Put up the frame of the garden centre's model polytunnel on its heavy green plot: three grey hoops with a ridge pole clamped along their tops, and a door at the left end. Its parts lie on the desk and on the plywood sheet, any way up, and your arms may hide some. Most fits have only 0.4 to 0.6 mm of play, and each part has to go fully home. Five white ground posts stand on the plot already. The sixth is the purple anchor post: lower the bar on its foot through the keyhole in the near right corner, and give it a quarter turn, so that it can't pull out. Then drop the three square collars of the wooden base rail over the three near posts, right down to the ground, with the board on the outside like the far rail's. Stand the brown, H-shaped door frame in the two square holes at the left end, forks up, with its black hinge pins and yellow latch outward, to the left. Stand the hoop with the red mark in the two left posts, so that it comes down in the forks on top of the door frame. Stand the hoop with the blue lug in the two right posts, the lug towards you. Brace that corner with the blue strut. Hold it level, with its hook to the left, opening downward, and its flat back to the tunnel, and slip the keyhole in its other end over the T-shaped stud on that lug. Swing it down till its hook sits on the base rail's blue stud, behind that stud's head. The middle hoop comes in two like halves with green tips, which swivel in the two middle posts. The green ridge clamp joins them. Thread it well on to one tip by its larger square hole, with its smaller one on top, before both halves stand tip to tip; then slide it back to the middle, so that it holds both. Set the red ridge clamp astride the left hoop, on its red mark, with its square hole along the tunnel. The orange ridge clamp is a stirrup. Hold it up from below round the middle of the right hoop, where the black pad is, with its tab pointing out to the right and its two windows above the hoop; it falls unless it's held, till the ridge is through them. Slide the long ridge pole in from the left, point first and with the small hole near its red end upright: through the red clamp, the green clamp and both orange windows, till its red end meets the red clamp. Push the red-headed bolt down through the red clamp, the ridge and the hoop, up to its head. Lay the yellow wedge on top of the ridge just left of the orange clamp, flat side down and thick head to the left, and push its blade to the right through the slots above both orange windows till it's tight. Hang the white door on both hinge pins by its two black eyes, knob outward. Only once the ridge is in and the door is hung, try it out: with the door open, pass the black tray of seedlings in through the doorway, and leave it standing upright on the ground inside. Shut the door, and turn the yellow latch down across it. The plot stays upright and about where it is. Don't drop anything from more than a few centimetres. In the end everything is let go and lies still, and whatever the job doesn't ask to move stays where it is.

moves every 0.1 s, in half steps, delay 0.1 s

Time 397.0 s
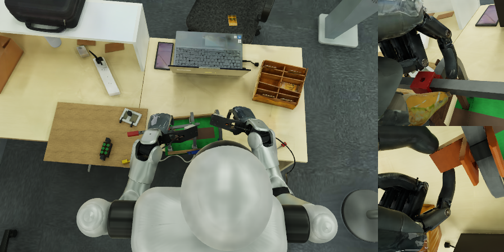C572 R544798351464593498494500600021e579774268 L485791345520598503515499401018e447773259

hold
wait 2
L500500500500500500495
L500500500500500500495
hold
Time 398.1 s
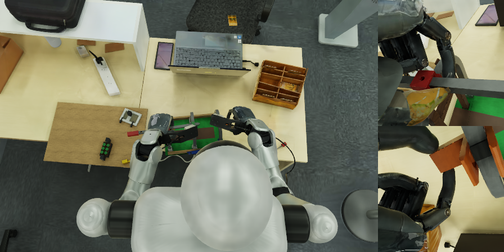C572 R544798351464593498494500600020e579774268 L485792345520598503515499401011e447773259

L500500500500500500493
L500500500500500500493
L500500500500500500493
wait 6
L499500504
L500500506500504500493
L499500508
L496500509500506500493
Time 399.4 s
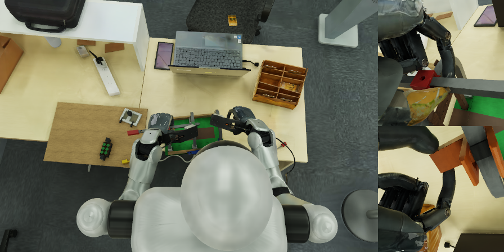C572 R544798351464593498494500600020e579774268 L485792346520598502514500401010e447773259

L499500508500506500493
L496500509499506502493
L498500506
hold
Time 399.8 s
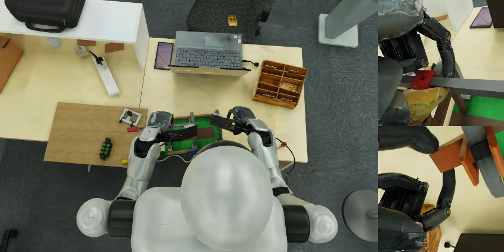C572 R544798351464593498494500600020e579774268 L485792347520598501510500400010e445773262

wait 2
L504500501
L508500501500498500493
L513500501
L515500500
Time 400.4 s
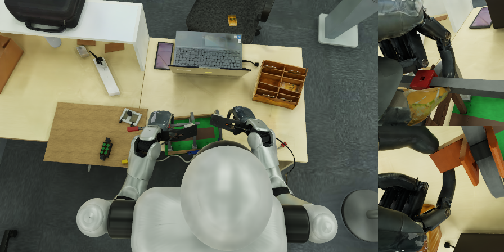C572 R544798351464593498494500600020e579774268 L485792348520598501510500401010e446773262

L513500501
L513500501
L513500501
L513500501
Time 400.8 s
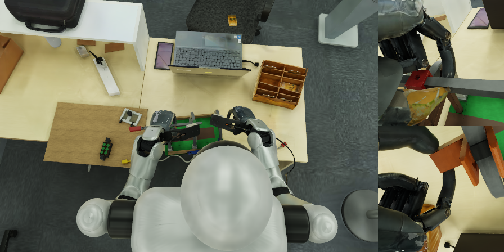C572 R544798351464593498494500600020e579774268 L487792348520598502510499401010e447773263

L513500501
L513500499
L513500499
L513500501
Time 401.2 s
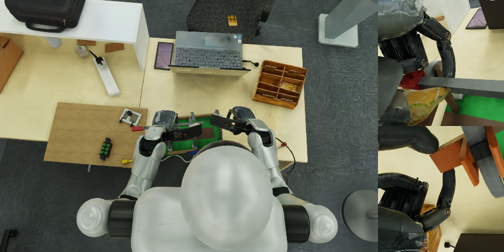C572 R544798351464593498494500600020e579774268 L489792348520598502510500401010e448773263

L513500501
L513500501
L513500501
L513500501
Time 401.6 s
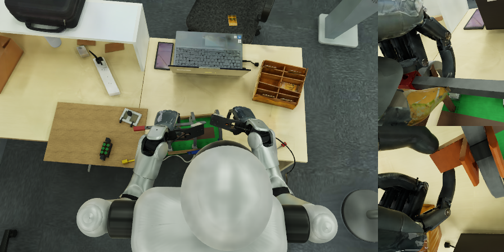C572 R544798351464593498494500600020e579774268 L491792348520598502510500401010e450772263

L513500501
L513500501
L513500499
L513500499
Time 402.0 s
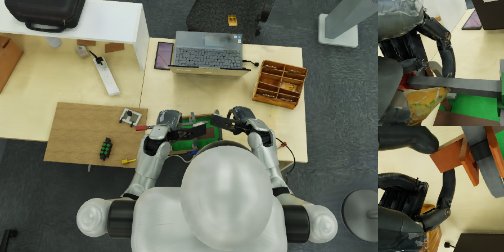C572 R544798351464593498494500600020e579774268 L493792348520598502510499401010e451772264

L509500499
hold
hold
hold
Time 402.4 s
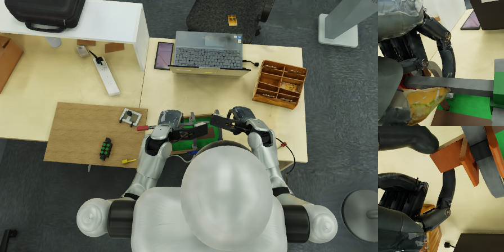C572 R544798351464593498494500600020e579774268 L495792348520598501510499401010e452772264

hold
hold
hold
L500500500500500500507
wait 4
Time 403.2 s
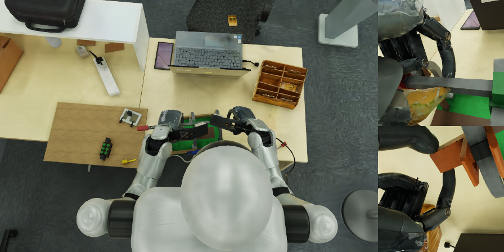C572 R544798351464593498494500600020e579774268 L495792348520598501510499401010e452772264

L500500500500500500514
hold
L500500500500500500495
L500500500500500500491
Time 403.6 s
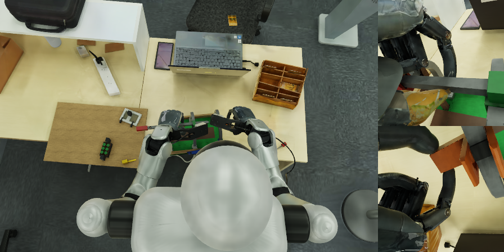C572 R544798351464593498494500600020e579774268 L495792348520598501510499401015e452772264

hold
hold
hold
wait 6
L500500500500500500521
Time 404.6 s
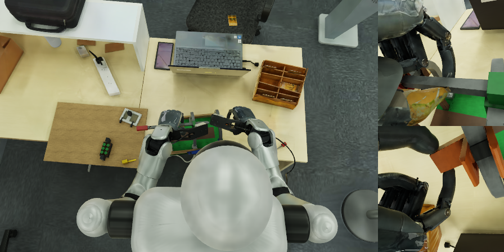C572 R544798351464593498494500600020e579774268 L495792348520598501510499401011e452772264

L500500500500500500521
L500500500500500500511
hold
hold
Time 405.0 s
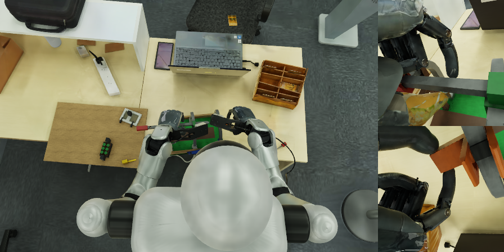C572 R544798351464593498494500600020e579774268 L495792348520598501510499401022e452772264

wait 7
L496480500
L491460501
L462444498502500490500
L436442494504500480500
L404464488504498474500
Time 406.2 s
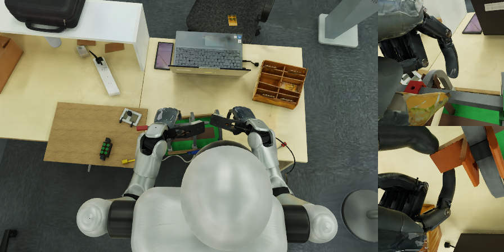C572 R544798351464593498494500600020e579774268 L490783348525597501510499400022e451772264

L389486482504500469500
L380504478502500468500
L380508478502500468500
L381514479502500468500e408494455
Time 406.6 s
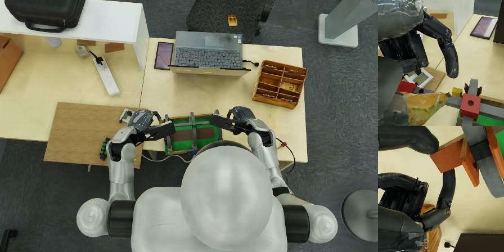C572 R544798351464593498494500600020e579774268 L469779345548588504509499400022e438773257

L383522480502500468500e411488458
L393534481501500475500
L408540483500498478500
L449528488498500488500
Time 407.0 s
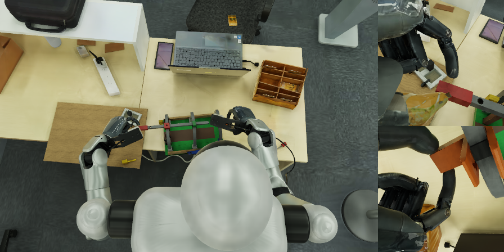C572 R544798351464593498494500600020e579774268 L448783341567574506509500400022e424772250

L481512494
hold
hold
hold
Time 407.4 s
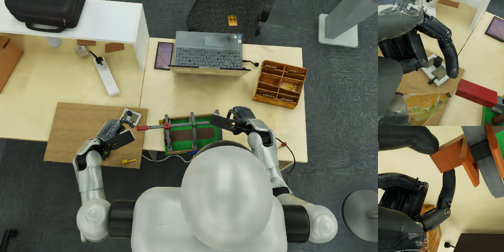C572 R544798351464593498494500600020e579774268 L444786340569572505509499400022e421771249

hold
L506508513
L509514521503502499500
L510512523
L506510517
L509508510
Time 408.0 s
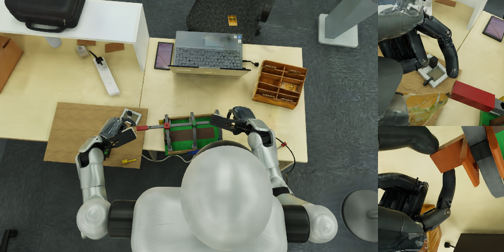C572 R544798351464593498494500600020e579774268 L445788343569572505508500400022e421771251

L509508504
L510508502
L508508501
L508508501
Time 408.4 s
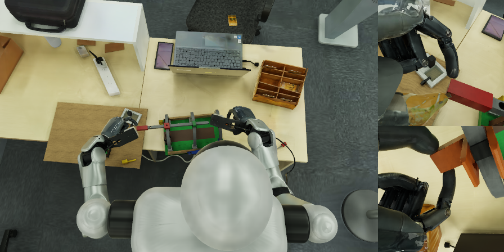C572 R544798351464593498494500600020e579774268 L447790344569572505508500400022e421771252

L508508501
L508506501
L506504502
hold
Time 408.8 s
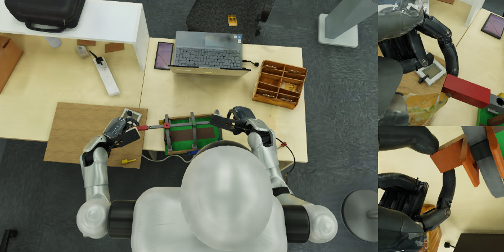C572 R544798351464593498494500600020e579774268 L448791344569572505508500400022e422772252

hold
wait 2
L502498501500502500493
L500500500500502500493
hold
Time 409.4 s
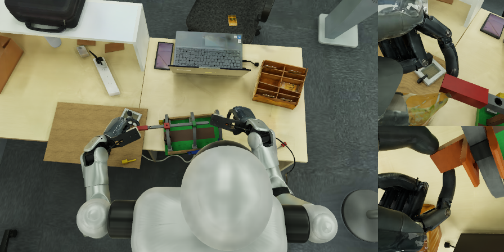C572 R544798351464593498494500600020e579774268 L448791345569572505507500400022e422772253

hold
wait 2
L500500500500500500494
L500500500500500500494
hold
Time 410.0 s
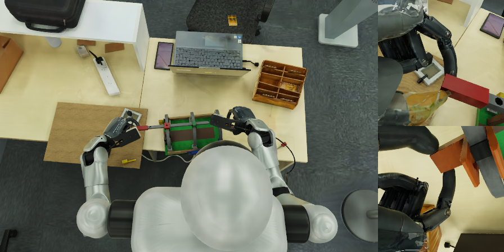C572 R544798351464593498494500600020e579774268 L448791345569572505507500400016e422772253

hold
hold
hold
L500500500500500500487
L500500500500500500487
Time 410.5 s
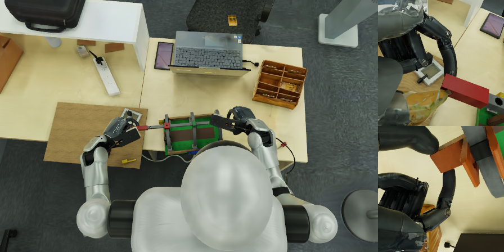C572 R544798351464593498494500600020e579774268 L448791345569572505507500400015e422772253

L500500500500500500488
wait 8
R500500500504500500490 L501500498
R500500500511500500490 L501500498500498500490
R501500498511498500490
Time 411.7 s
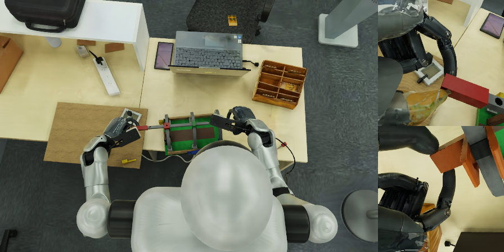C572 R544798352464593501495497600020e580775267 L448791344569572505507500400015e422772253

R501500498511500500490 L501500498
R500500500511500500490 L501500498500496500490
R499502497510500502490
R501500498506500500490
